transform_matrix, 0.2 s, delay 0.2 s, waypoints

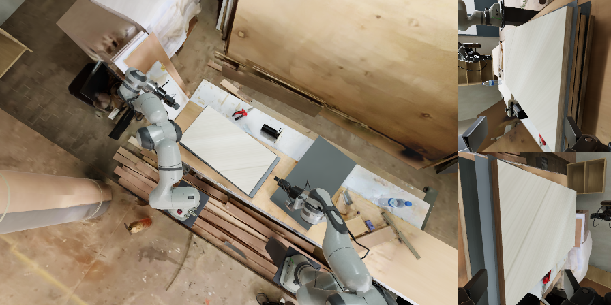R 373 -12 205, 11 86 -50, 6 50 86, 88. L 460 745 206, -4 -91 -42, 2 42 -91, 88. Camera 160 191 1431, 17 10 -98, 51 -86 0
right matrix: -0.991 0.065 0.114 0.373 0.131 0.499 0.857 -0.012 -0.001 0.864 -0.503 0.205; gripper: 0.088
left matrix: -0.999 0.022 -0.035 0.460 0.041 0.419 -0.907 0.745 -0.005 -0.907 -0.420 0.206; gripper: 0.088

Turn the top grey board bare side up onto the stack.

done
